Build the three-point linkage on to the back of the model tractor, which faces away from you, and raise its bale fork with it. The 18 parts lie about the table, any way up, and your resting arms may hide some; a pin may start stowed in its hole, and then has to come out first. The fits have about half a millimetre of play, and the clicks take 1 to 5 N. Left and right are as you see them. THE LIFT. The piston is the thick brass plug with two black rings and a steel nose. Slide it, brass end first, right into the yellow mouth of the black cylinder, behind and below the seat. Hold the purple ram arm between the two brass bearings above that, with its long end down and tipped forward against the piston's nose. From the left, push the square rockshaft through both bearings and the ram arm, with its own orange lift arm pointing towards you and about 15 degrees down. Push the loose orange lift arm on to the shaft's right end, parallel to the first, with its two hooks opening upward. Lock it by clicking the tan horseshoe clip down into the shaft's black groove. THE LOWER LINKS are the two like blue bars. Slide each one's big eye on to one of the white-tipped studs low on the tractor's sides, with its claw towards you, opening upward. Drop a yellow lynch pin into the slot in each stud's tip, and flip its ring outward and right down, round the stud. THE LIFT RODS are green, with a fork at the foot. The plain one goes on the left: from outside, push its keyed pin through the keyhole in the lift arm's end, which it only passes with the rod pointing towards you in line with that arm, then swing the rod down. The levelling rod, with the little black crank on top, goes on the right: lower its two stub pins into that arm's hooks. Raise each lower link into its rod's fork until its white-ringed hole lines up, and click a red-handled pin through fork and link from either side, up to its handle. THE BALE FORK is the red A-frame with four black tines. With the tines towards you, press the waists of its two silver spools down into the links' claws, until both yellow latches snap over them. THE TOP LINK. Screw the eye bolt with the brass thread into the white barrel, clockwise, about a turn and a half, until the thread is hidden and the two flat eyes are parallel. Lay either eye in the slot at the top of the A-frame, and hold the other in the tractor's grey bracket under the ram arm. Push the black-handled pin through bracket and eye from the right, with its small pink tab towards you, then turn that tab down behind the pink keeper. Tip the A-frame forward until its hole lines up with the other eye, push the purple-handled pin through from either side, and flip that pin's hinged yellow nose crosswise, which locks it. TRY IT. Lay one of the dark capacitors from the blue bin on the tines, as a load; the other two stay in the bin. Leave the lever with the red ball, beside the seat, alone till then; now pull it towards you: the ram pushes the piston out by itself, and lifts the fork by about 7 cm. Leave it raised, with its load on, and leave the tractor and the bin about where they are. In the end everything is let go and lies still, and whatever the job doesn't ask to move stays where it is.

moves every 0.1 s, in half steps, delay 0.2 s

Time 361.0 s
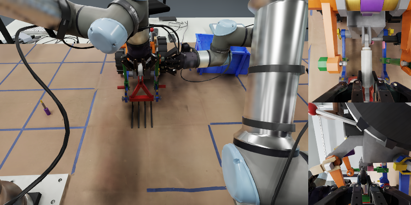C544 R500603410402499481499600500014 L486605392501596527600498506021

R492500500
R492500500
R492500500
R492500500
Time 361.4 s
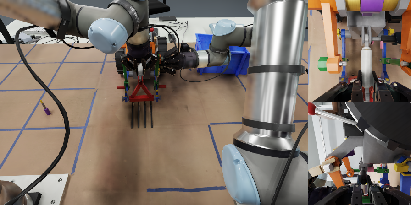C544 R499603410402499481499600500014 L486605392501596527600498506021

R490500499
R490500499
R492500500
R492500500
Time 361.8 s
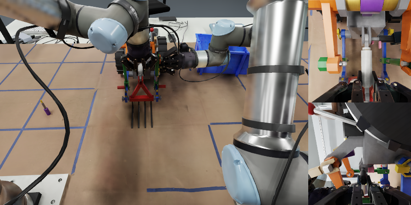C544 R498603410402499481499600500014 L486605392501596527600498506021

R492500500
R490500499
R490500499
R500500500
